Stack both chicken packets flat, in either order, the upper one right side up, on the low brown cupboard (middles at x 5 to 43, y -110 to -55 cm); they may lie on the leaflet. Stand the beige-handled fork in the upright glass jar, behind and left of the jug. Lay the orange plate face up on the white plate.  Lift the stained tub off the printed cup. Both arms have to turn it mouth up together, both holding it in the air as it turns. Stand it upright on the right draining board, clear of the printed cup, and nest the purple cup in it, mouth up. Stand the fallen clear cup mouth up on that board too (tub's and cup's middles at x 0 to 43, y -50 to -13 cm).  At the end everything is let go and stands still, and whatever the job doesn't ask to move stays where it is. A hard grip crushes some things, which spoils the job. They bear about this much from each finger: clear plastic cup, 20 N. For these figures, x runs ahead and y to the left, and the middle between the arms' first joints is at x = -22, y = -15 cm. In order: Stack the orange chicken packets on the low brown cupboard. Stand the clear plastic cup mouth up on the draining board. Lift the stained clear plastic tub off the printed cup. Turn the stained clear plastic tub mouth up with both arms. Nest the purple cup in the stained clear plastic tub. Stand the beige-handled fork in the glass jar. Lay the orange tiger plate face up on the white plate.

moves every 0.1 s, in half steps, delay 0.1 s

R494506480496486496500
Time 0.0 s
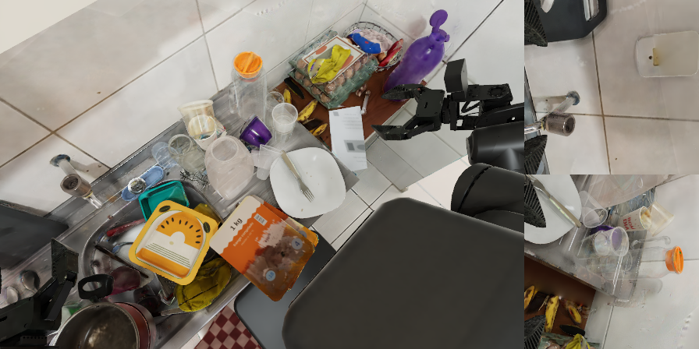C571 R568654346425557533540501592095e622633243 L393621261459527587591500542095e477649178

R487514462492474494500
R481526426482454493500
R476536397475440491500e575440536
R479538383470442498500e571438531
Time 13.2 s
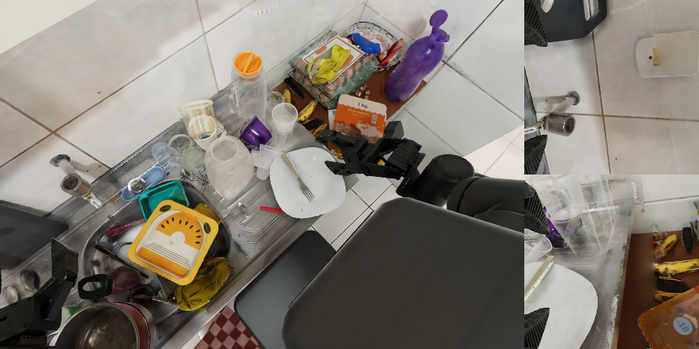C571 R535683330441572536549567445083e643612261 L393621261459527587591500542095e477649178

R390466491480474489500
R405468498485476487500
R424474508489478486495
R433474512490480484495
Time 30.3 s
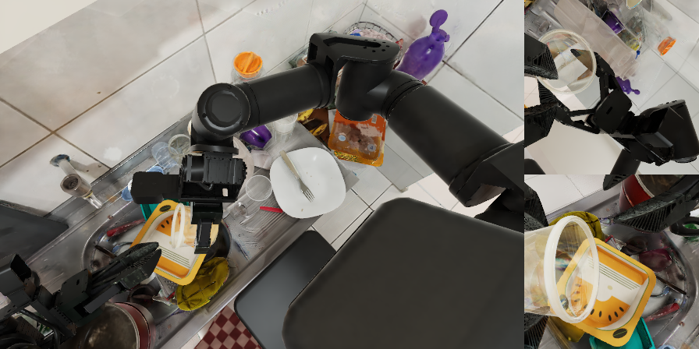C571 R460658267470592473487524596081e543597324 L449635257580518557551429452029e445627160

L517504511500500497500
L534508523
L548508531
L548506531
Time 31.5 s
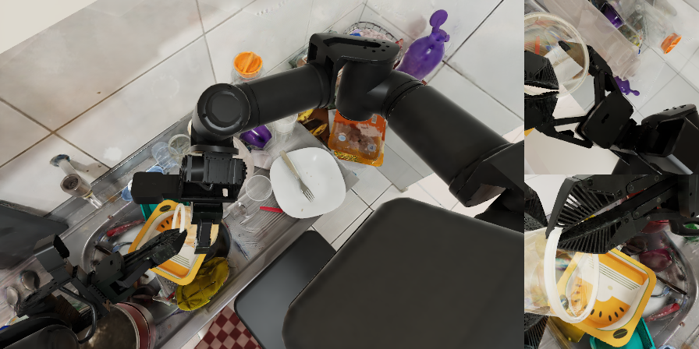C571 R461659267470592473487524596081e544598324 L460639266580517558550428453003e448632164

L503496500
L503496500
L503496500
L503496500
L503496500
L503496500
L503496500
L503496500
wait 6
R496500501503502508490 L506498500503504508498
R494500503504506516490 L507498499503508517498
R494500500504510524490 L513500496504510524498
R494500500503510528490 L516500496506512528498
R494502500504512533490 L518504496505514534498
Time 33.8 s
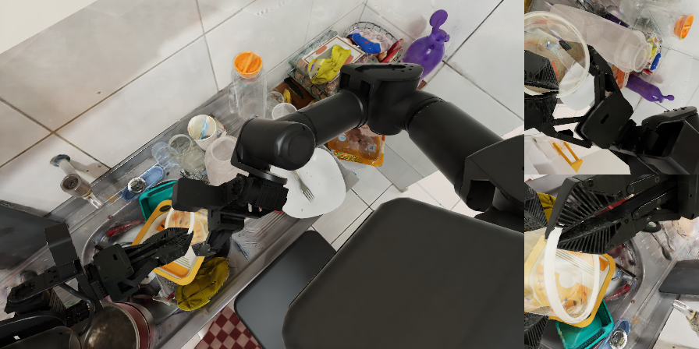C571 R456657268433573488493510599081e564613324 L464639265575544550566456440003e442625161

R499500499504516541490 L523510492507518544498
R501500499505516540490 L521512490508518542498
R501502499504514538490 L521514490507518541498
R503502497503512537490e567546451 L520516489505516540498
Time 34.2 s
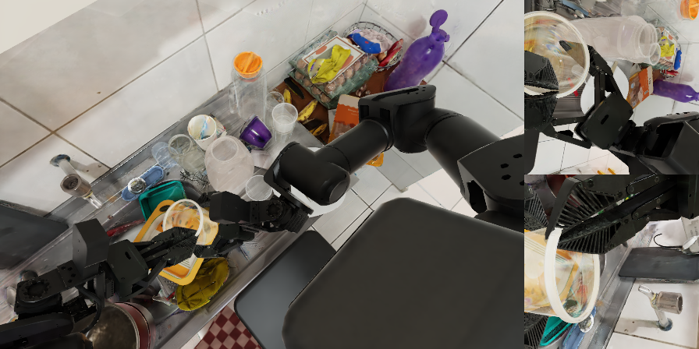C571 R454655270413549500502504600081e579623318 L466641264563563545569481430003e438619159

R501502499504514535490e557544449 L518516490505516540498
R503504497503514531490 L516516490504516535498
R500502497503510528490 L513514490506514531498
R500502497503508523490 L509512492504510527498
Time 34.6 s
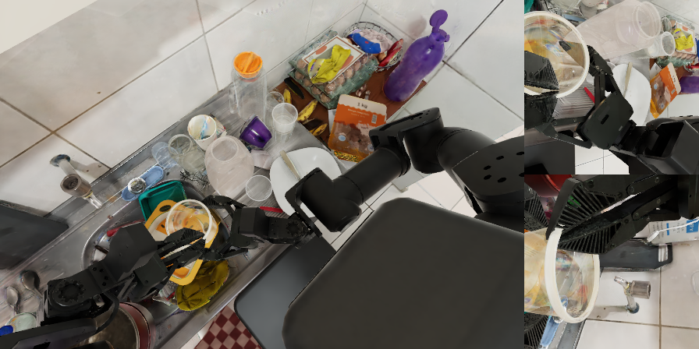C571 R454653270404525510511501599081e589630310 L468643263549576543564502423003e434613158

R499504499503508520490 L509512492503508523498
R499504499501504510490 L506508494501506513498
R499506499 L503506497
R499504501 L503502500
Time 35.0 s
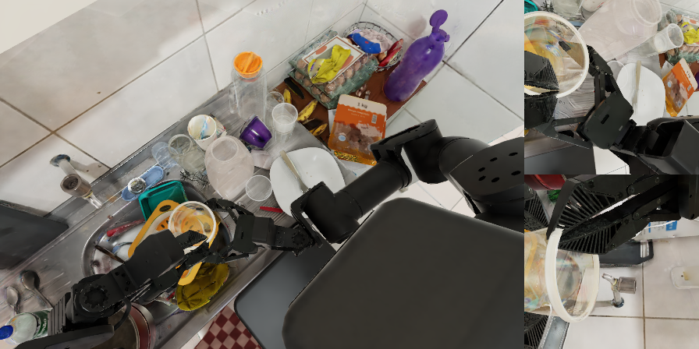C571 R454653270402514514514502599081e591634305 L469644262542581542560510421003e433610158

R499504501
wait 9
L503502500500500500526
L503502500500500500526
L500502500500500500521
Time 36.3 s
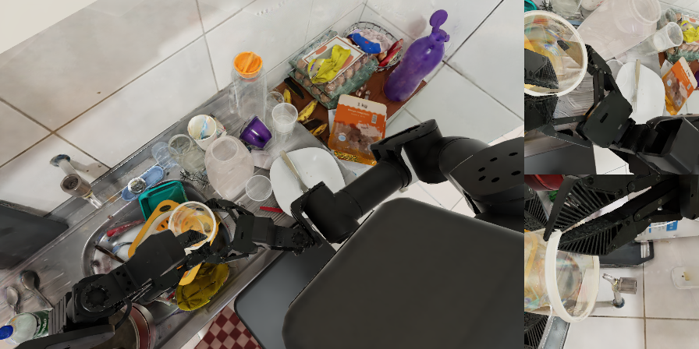C571 R454654270402514514514502599081e591634305 L470644261543581541559510420013e433610158

L489502506501498501509
L487502504
L489502503
L493502501
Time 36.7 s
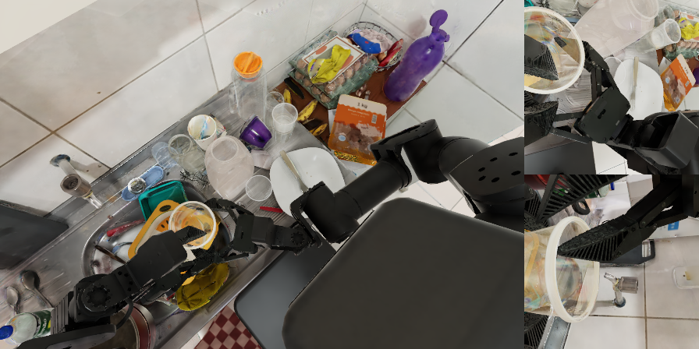C571 R454654270402514514515501599081e591634305 L471645262543580541559510420027e433610158

L496500501
L489482491
L479464482
R513520501 L458450469499500507500
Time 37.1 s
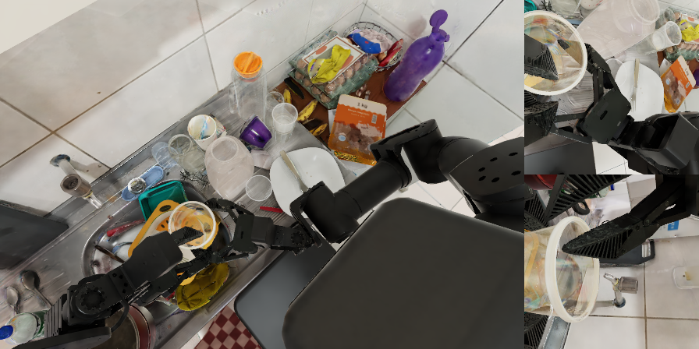C571 R454654270402514514514501599081e592634305 L469642261543580541559510420027e432608156

R524540502500502500490 L444444460499500513500
R552584505500504497490 L415486460496504533500
R569610505500506497490 L397534458491508548500
R592626505500510494490e564512448 L411584464490514552500
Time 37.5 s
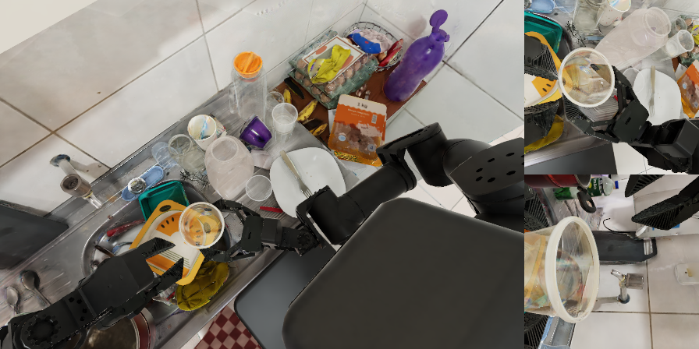C571 R459662271402512516516501599081e596634302 L454637254529587540555519419027e432598149

R603618502499514496490e565512441 L431612476491516551500
R613590501497522494490 L458628474494518545500
R613564501497528494490 L473628476500520545500
R578548493497520497490 L486618469503520542500
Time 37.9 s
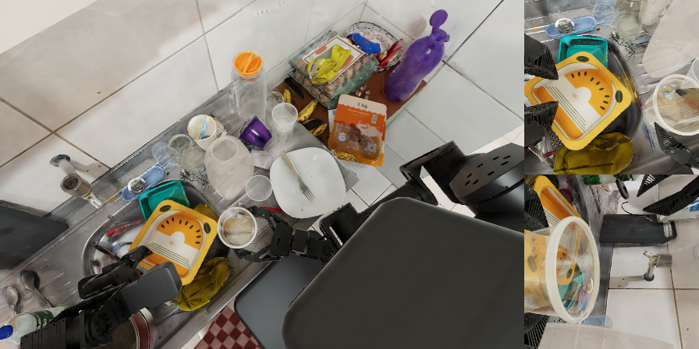C571 R478680273405513529529501596081e606636293 L437656251496592538536537414027e432586144

R547552490497512497490 L504610467505520534500
R518544496 L506596460508520534500
R507542496 L509592455510518533500
R503538497e494514472 L510582448510518533500
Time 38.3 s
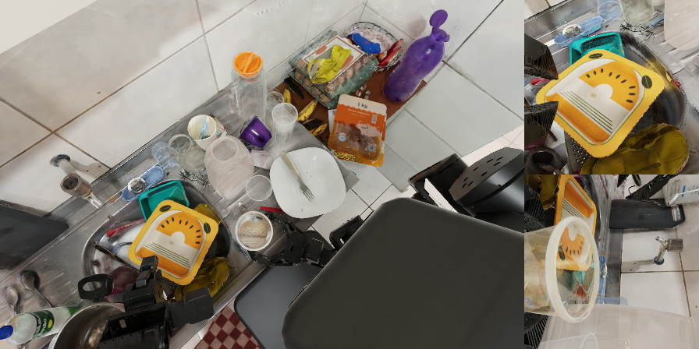C571 R486689273408514536536502593081e608638287 L433673248474583549509553416027e434587141

R500534497e496512473 L512580443513520533500
R503522497 L512568443513520533500
R503506497 L510560442510518533500
R503500497500500500514 L513542456507514524500
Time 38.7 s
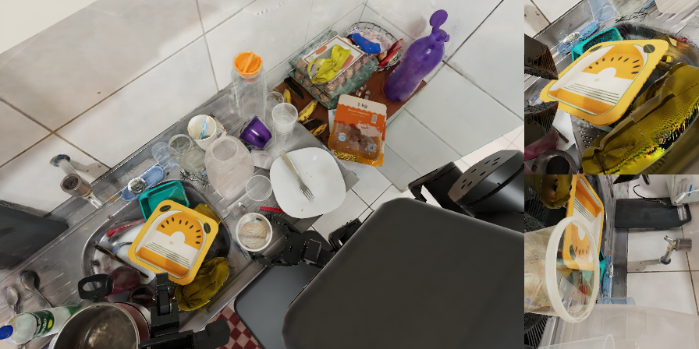C571 R486694273408514536537502593081e607640284 L433684241461567563481562424027e439591137

R503502497500500500514 L516534465503510514500
R503502497500500500512 L509516483500506506500
R503500497500500500506 L504510490
hold
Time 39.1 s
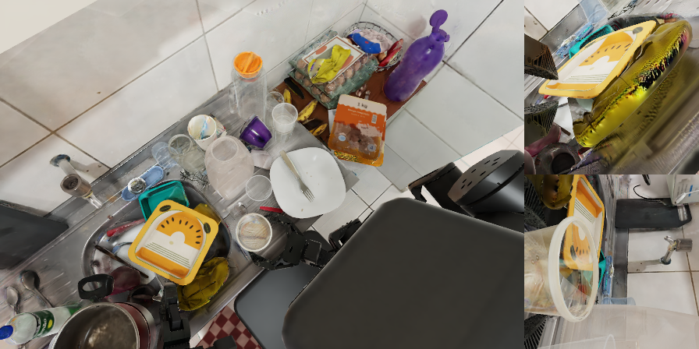C571 R486694272408514536536501593093e607640284 L435689236459561568470561427027e442595134

hold
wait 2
R514498497499492493500
R528494492496486487500
R550488490496476479500
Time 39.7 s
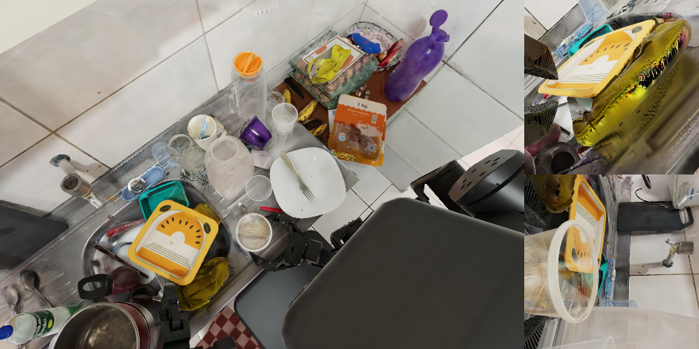C571 R488694271407517533533502594094e610637286 L435689235460562567470561426027e442594134

R561484485493468473500
R575476502489470463500
R581470516486472458500
R569456544483482457500
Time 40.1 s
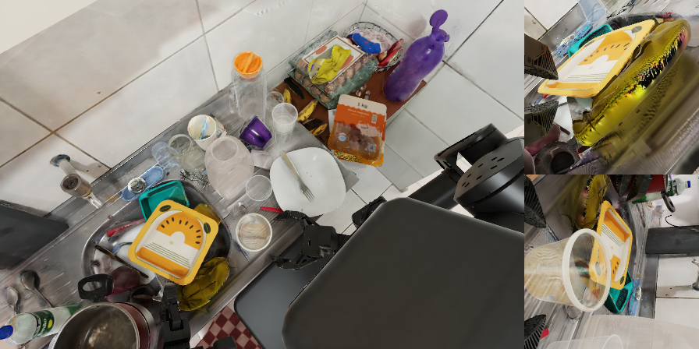C571 R500692268409540511514505599094e621621300 L435689235460562567470561426027e442594134

R556452571485494456500
R525444591492504463500
R502442599496508470500
R487442606499512476500
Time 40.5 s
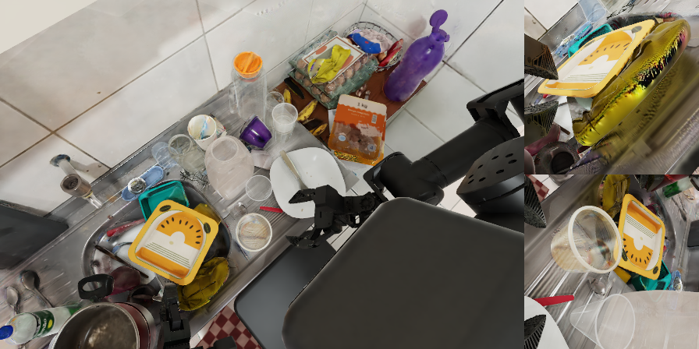C571 R511685280426567502515513598094e626599313 L435689235460562567470561426027e442594134

R478438612502514479500
R474436613502516482500
R471432616501518484500e477490520
R473432620500522483500e470502521
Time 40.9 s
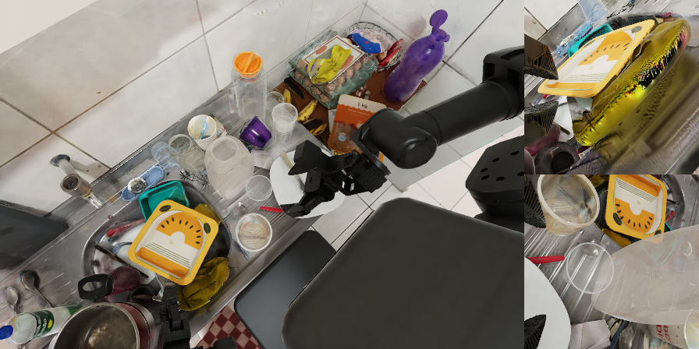C571 R510676300440580506528513595094e623591319 L435689235460562567470561426027e442594134

R471432616494524483500
R464430620487528484500
R458426628483532486500
R446442621477538483500
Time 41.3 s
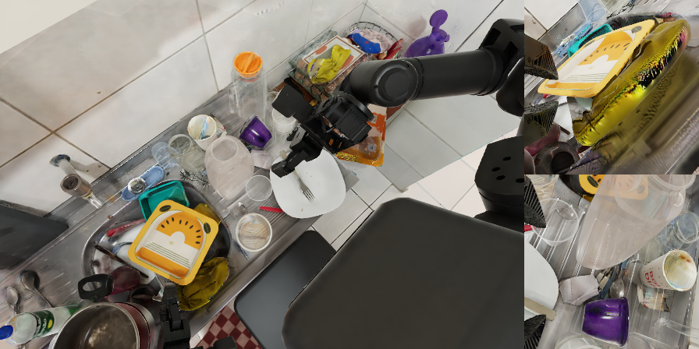C571 R507665322456589509547515587094e614593324 L435689235460562567470561426027e442594134

R433456611472540483500
R419484580472538480500
R413502563477536474500
R414536526487524462500
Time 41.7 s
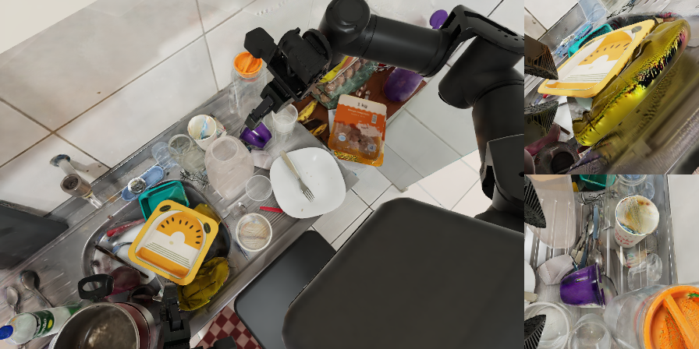C571 R497660342473596502573519566094e591597331 L435689235460562567470561426027e442594134

R419560510497518452500
R442584495514502444500
R469594500527488439500e316470457
R493572513536476445500
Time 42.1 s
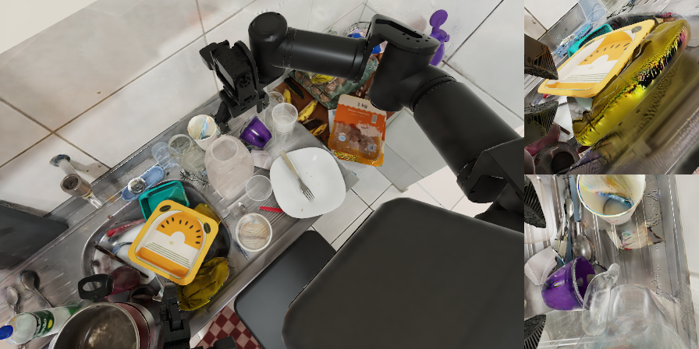C571 R486676345510599506581489558094e557599329 L435689235460562567470561426027e442594134

R506544525540470455500
R504524518527478470500
R503512511518484479500
R500500508510492490500
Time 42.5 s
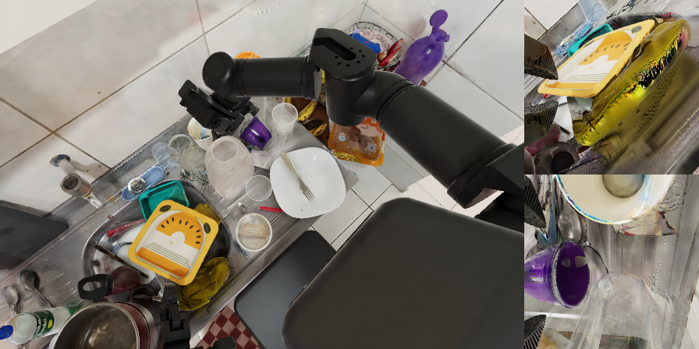C571 R488685349534589530563454563094e536597320 L435689235460562567470561426027e442594134

R497498500e493488499
R499496501e499488504
R497494506
R496496501
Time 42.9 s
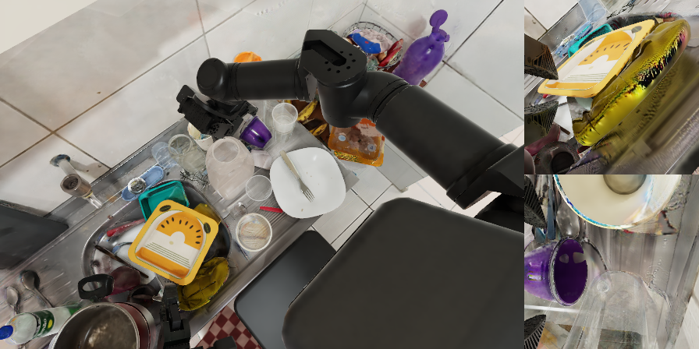C571 R488685350536587534559451563094e533595318 L435689235460562567470561426027e442594134

hold
hold
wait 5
R506514506
R510526510
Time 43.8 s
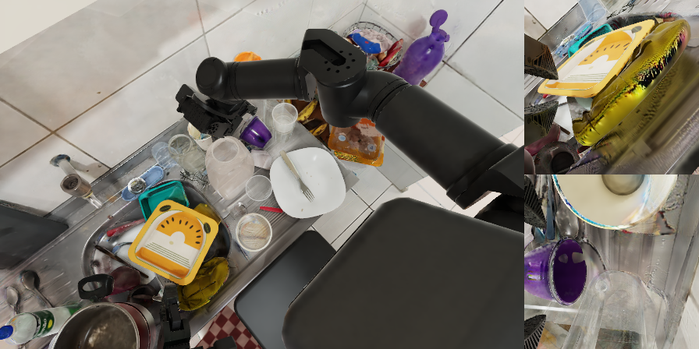C571 R488685350536587534560451564094e533595318 L435689235460562567470561426027e442594134

R518534513
R520538511
R520540514e492504491
R520538514e487504487
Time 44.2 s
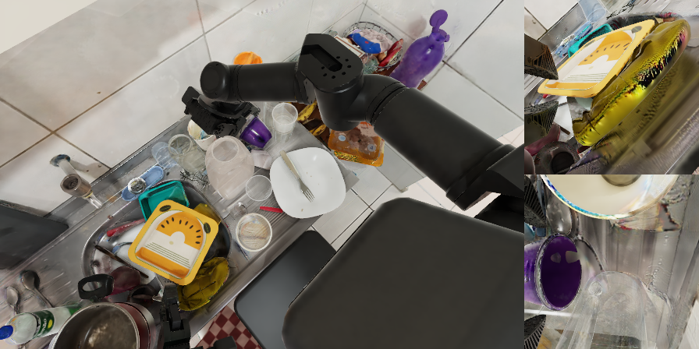C571 R490692352535588533560452564094e533597317 L435689235460562567470561426027e442594134

R517528520503502497500
R514526517
R511518506500500500474
R506508500500500500474
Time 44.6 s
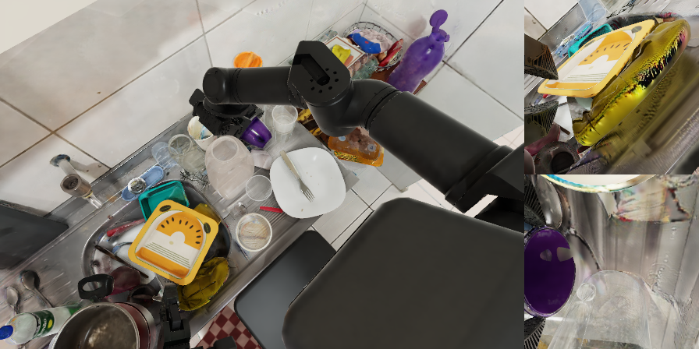C571 R493697355536587533560451563093e530598314 L435689235460562567470561426027e442594134

R506502503500502500477e499502499
R504502501500502500483
R503502500500500500483
R501502501500500500483
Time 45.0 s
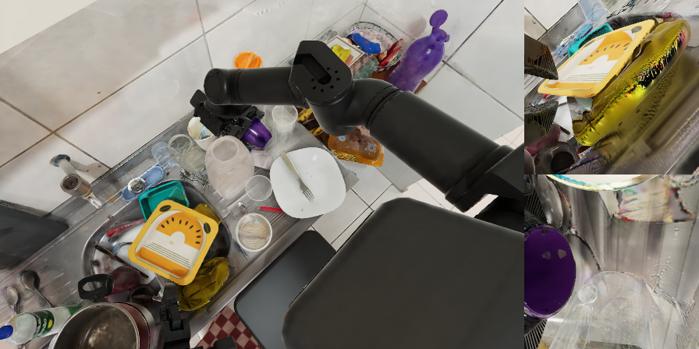C571 R493698355536587533560451563086e531598315 L435689235460562567470561426027e442594134

R497480497e504492507
R492456491
R486446491
R486450497
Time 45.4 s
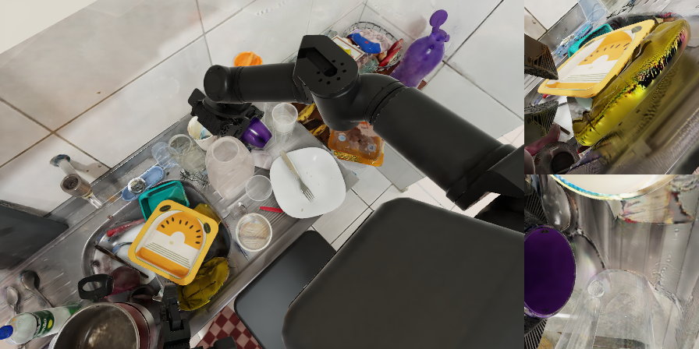C571 R492693353536587533560451563086e533597317 L435689235460562567470561426027e442594134

R492470500
R496488501
hold
hold
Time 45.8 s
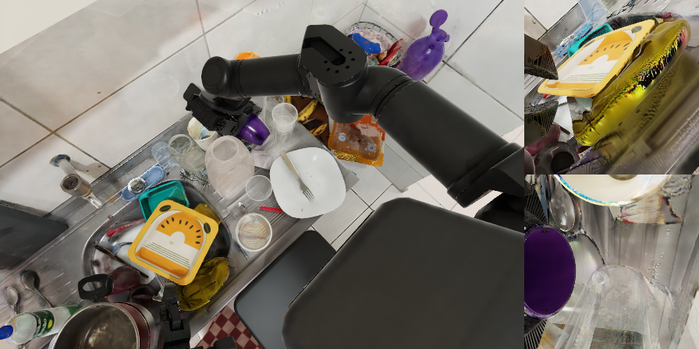C571 R491688353536587533560451564086e535594320 L435689235460562567470561426027e442594134

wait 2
R494488491490504510490
R489480480480506520490
R487444476469508539490
R486416466460508554490
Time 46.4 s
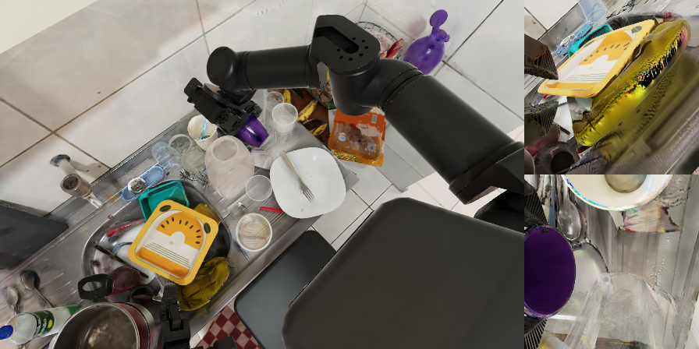C571 R489686349527594523566465567086e542591324 L435689235460562567470561426027e442594134

R510394479469508556490e672442569
R531394483477506554490e681452546
R552408473491496545490
R564424468503490540490
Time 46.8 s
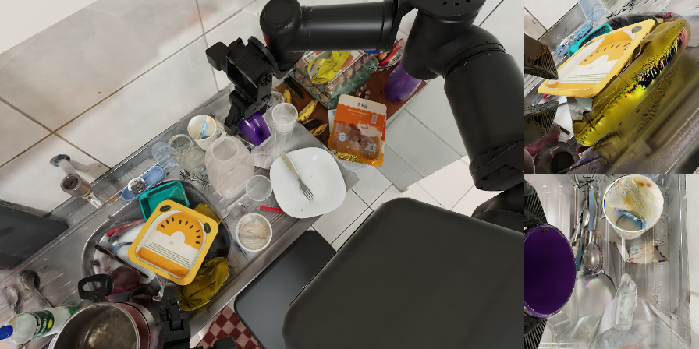C571 R490666342490599502573506568086e573583335 L435689235460562567470561426027e442594134

R561452437513478533490
R560472424520472526490
R543490390523462526490
R529500379528458528490
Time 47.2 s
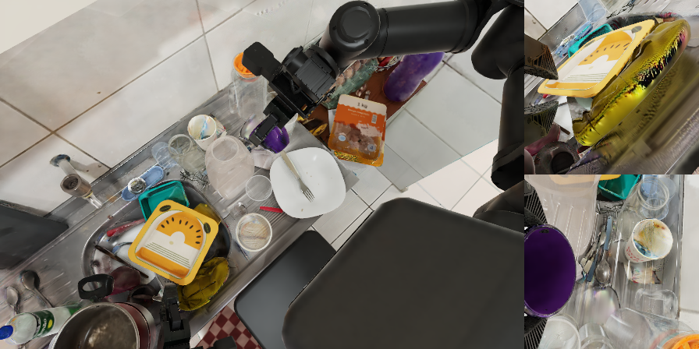C571 R500657330466594509558513580086e600580333 L435689235460562567470561426027e442594134

R506508364527458530490
R489510361522460531490
R474512368517466534490e514548486
R465512377513470533490e501560487
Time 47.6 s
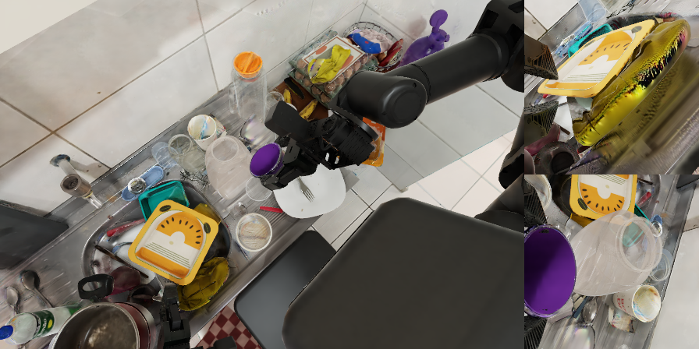C571 R498656307441579515531504595086e611584328 L435689235460562567470561426027e442594134

R462514382506474531490
R460512385501476533490
R467516395501480533490
R469520398500484531490
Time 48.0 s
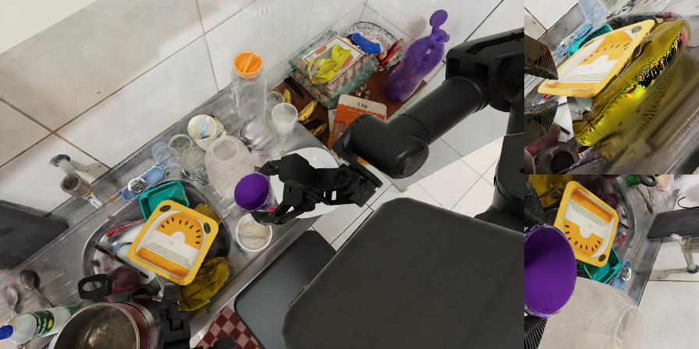C571 R488655287420560510513501599086e610595326 L435689235460562567470561426027e442594134

R481536409500486525490
R489548421500488523490e497574463
R500558446499494513490e504558465
R510566465496498504490
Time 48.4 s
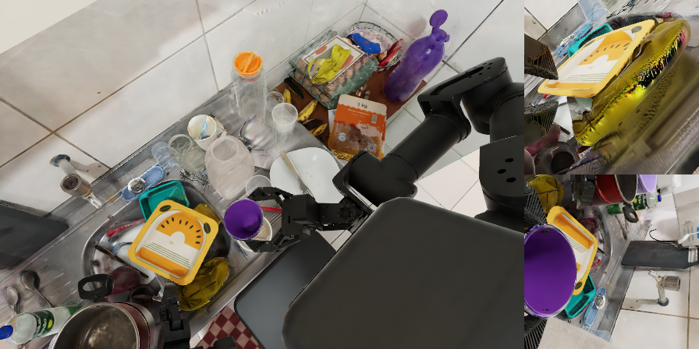C571 R483660273409542504505500600086e608608321 L435689235460562567470561426027e442594134

R510558482
R511558489
R510552493
R510552493
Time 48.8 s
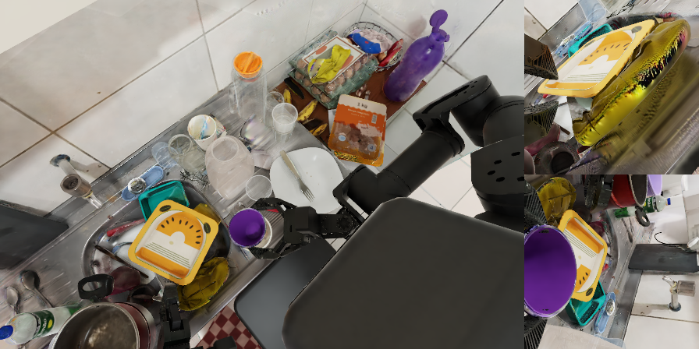C571 R485671271409540504504501600086e609614318 L435689235460562567470561426027e442594134

R510546493
R510542493
R507524493500498500514
R504510493500498500510e507508490
